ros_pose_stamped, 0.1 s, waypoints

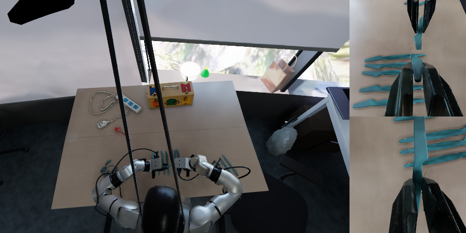R 236 -76 73, -2 37 -93, 100 3 -1, 9. L 229 20 102, 17 -85 -49, -98 -17 -5, 10. Camera 42 -28 1021, 47 3 -88, 9 -100 1
right_pose: {position: {x: 0.2362, y: -0.0764, z: 0.0728}, orientation: {x: -0.684, y: -0.704, z: -0.127, w: 0.139}}
right_gripper: {position: 0.0090}
left_pose: {position: {x: 0.2285, y: 0.0203, z: 0.1018}, orientation: {x: 0.652, y: -0.567, z: 0.397, w: 0.308}}
left_gripper: {position: 0.0103}

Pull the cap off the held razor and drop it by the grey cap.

right_pose: {position: {x: 0.2594, y: -0.0814, z: 0.0689}, orientation: {x: -0.836, y: -0.493, z: -0.137, w: 0.197}}
right_gripper: {position: 0.0000}
left_pose: {position: {x: 0.2333, y: 0.1008, z: 0.1072}, orientation: {x: 0.706, y: -0.515, z: 0.406, w: 0.267}}
left_gripper: {position: 0.0000}
